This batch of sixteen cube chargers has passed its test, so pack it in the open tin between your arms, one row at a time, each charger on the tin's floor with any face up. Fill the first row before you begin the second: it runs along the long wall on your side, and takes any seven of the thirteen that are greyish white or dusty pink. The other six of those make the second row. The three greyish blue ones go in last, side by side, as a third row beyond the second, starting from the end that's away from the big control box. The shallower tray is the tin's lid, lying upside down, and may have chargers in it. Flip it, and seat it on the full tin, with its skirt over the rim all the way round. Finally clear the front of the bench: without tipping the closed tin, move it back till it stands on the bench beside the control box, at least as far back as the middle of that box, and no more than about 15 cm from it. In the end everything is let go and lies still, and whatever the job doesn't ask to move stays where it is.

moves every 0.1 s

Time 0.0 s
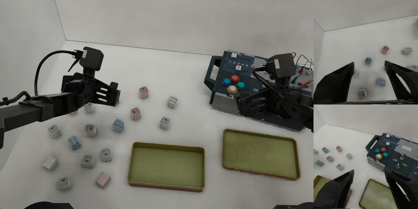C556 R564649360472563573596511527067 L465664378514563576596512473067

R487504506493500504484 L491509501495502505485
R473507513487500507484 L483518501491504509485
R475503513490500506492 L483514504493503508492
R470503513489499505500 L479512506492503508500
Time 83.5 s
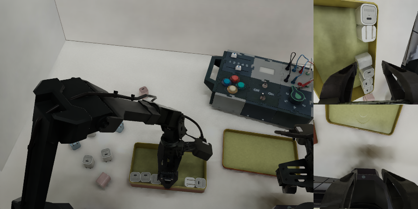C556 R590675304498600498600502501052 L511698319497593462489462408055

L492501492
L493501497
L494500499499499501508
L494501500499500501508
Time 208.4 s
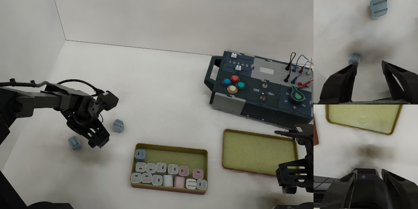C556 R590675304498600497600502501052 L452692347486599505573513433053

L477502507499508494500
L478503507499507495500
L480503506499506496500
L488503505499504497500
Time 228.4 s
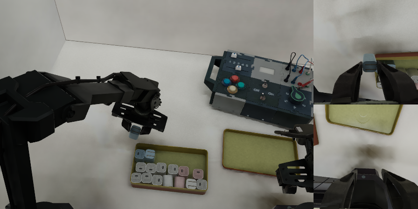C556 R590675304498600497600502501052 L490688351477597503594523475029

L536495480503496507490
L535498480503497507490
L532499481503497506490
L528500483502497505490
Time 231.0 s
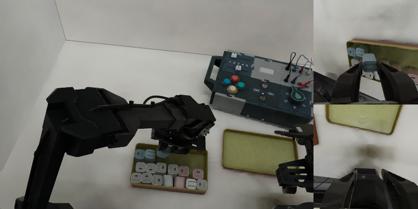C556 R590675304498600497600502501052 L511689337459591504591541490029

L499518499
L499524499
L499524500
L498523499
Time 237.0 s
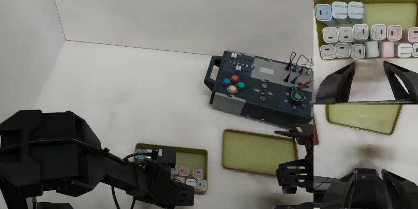C556 R590675304498600497600502501052 L511702311502595530599502488061

L504501526
L504501528
L504501531
L503501532
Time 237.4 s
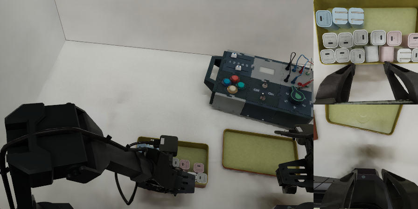C556 R590675304498600497600502501052 L512702319502595530599502487061

L503501531
L503500526
L502500522
L501501514
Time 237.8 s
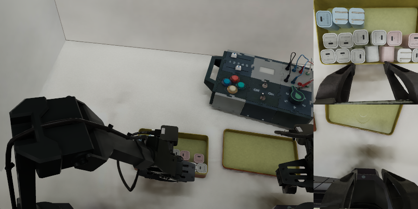C556 R590675304498600497600502501052 L512702326502596530599502487061

L501501510
L501498500
L500494493
L500479488
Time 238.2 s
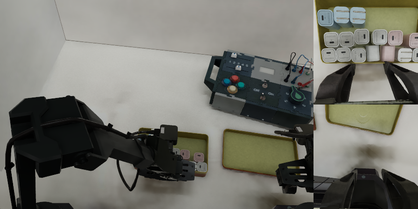C556 R590675304498600497600502501052 L512701325501596530599502489061

L500466485
L500458488503500499500
L498457491506499499500
L499472495505500499500
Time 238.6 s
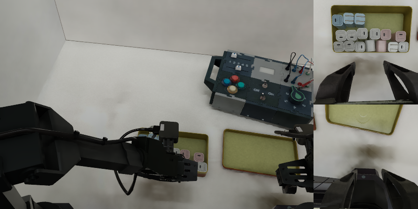C556 R590675304498600497600502501052 L512688321502594534599502489061

L500487498
L499497500
hold
hold
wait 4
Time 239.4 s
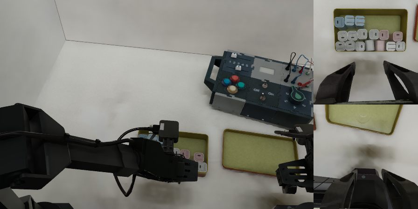C556 R590675304498600497600502501052 L512686321502594535599502489061

R499502503500492500473 L500485502504503505485
R498505505500485500473 L500470503509507510485
R498504505500487500485 L504472502508507508491
R497506508501486500500 L507468503508508508500
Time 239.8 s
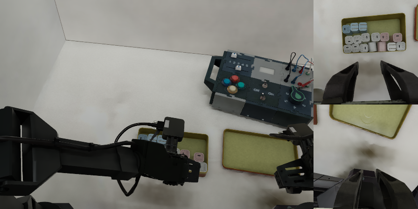C556 R590676306498600497599502514026 L511678321495591542598513484047

R496509510501482500500 L507463507510509510500
R496507509501486500500 L507470506508507508500
R496507509500485500500 L508479506509508508500
R496509512500482500500 L509484509510510510500
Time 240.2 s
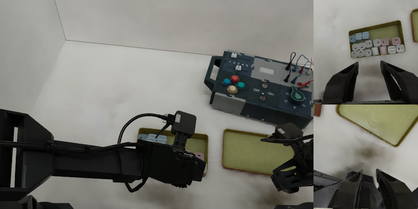C556 R589679308499600496594502533026 L511669323489585552594526477047

R495510515501479500500 L509487510512512513500
R494510516502478500500 L509492511513512515500
R494510517502477501500 L509495511513512515500
R494510517501478501500 L510496511513512515500
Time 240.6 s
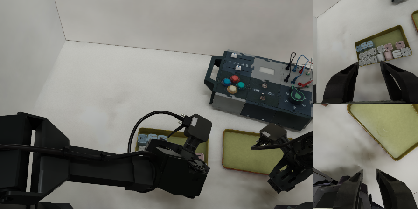C556 R587684312500600496582503558026 L513667327483574565584545470047

R494510517501479500500 L510497511513512515500
R494510516501478500500 L510498510513512514500
R494510516501477500500 L510499510513512514500
R494511516502478501500 L510498511513512515500
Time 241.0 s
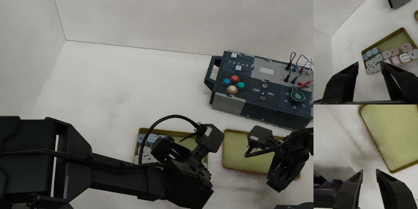C556 R585688317501600495563503578026 L514666331482560578570564468047

R494511517502478501500 L509498510513511515500
R494511516501478501500 L509498510513511515500
R493510516501478500500 L510498510513512515500
R493510516502479500500 L509498510513512515500
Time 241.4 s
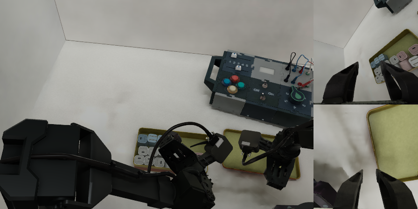C556 R584692321502600495540503592026 L516666335484544588553580470047

R494508514502478500500 L508499509513512515500
R495507512501478500500 L506500509513512515500
R497503508501486501500 L506500509513512516500
R498500505501494501500 L505501509513511516500
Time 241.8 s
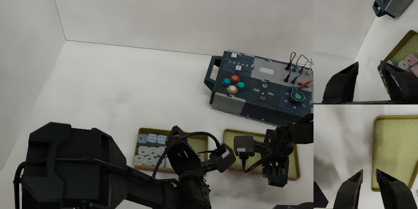C556 R583695324502600496519503598026 L519665338490528596534591477047

R499499503 L505501509514511516500
R499498503 L504500508513510515500
R499498502 L503501506509507510500
R500498502 L502501507508506510500
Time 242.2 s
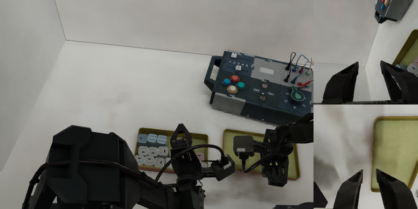C556 R582695324502600496518504598026 L521665340499514599518597486047

R500498502 L501501508509507511500
R500498502 L500500509508506510500
R500499502 L499501508510507511500
L499501508511508513500
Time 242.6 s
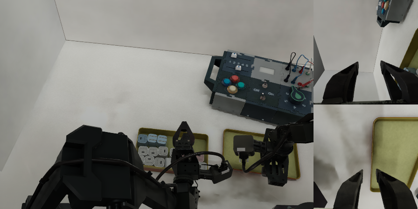C556 R582695325502600497518503598026 L522664342508504600505600496047

L498502506508505510500
L498502504504502505500
L497501502502500503500
L496502502
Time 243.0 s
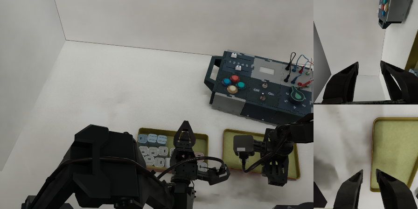C556 R582695325502600497518503598026 L523664343512499599499600501047

L496502502
L496502502
L497501502
L497501501
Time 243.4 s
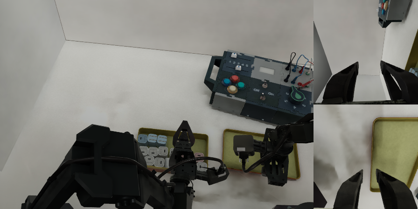C556 R582695325502600497518503598026 L522665343511499599498600501047

hold
hold
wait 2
R502506501 L496502500496498498506
R504512503 L492503500492496496506
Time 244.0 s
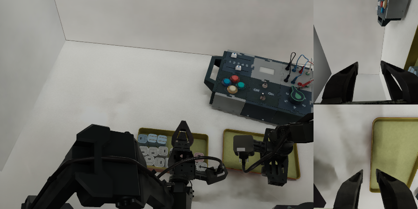C556 R582696325502600497517502598026 L521666343509501600498600499050

R505517504 L488503499489495494500
R506518503 L485501499488494493500
R504520501 L484501499488494493500
R503522500 L484502499488494492500
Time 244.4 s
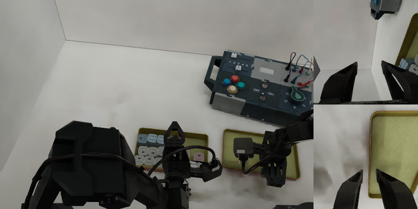C556 R584702326502600497518502598026 L515668343503515599503599485052

R501518500 L483502499488493492500
R501513499 L483503499488493493500
R501507499500499499495 L483503499488494493500
R501503499500500499495 L483503499488494493500
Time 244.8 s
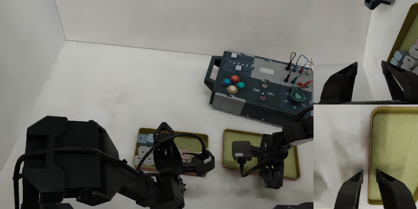C556 R584706327502600498517502599023 L509670343496529596512595472052

R500501499500500500495 L483503500489494493500
R500501498 L484503499489494493500
R500501498 L484503499488494494500
R500501498 L484504499488494494500
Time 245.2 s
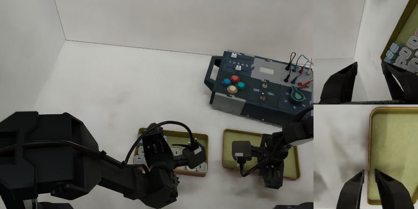C556 R584706327502600498517502598020 L502672342491542590520589460052

R500501498 L483503499488494493500
R500501498 L484500499488494493500
R500501498499500500494 L485499498488494493500
R500501498499500500494 L485499498489494493500
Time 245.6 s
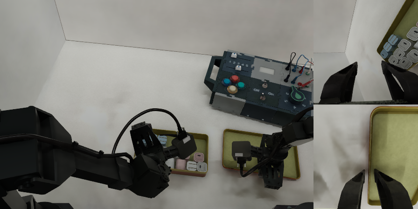C556 R584706327502600498517502598016 L496672342487555582529581450052

R500500499500500500482 L485500498489495493500
R501500499500500500485 L485500499488495494500
L485499499488494494500
L485499498489494493500
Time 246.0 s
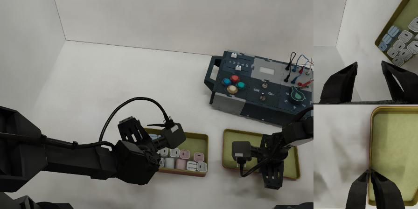C556 R584706327502600497517502598002 L489672341485567573537572441052

R500499499 L485500498489494493500
R500498499 L486500498489494493500
R500484499 L486500499488494493500
R500470499 L486500499488494493500
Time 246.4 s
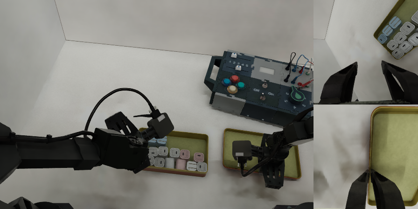C556 R584703326502600497517502598002 L483673340484578561546561435052

R500461500 L486500499489494493500
R500458500 L487500499490494493500
R499470501 L493499500493496494500
R498469505501508500498 L493499500493496494500
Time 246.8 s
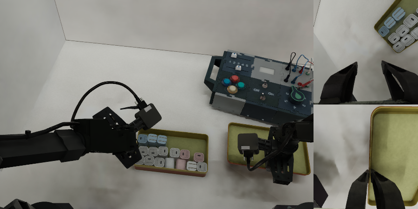C556 R585691325502600496519503598002 L477673340484585550553550432052

R496464509501515500498 L492499500492496494500
R495470509502512500498 L495499501494496495500
R492469512502513500498 L494502502494496495500
R489465515502515500498 L495505502493496494500
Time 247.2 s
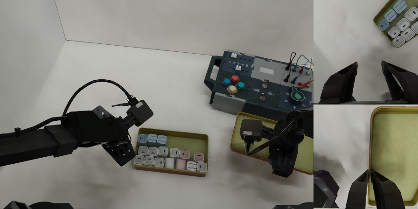C556 R583681326502600496536503593002 L473674339485590540558541430052

R490469514502513500498 L495504504495496495500
R490471515502511501498 L495504504495496495500
R490474515502511501498 L497505503495498495500
R490475515502510501498 L497504504496498495500
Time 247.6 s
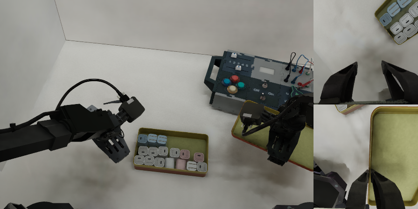C556 R581673329502600495550504587002 L469676338487594533563533430052

R490478514502509500498 L498504503497498496500
R491482513502507500498 L500504503498498497500
R491486513503506501498 L500504503497498497500
R492489513503507501498 L498505503497499498500
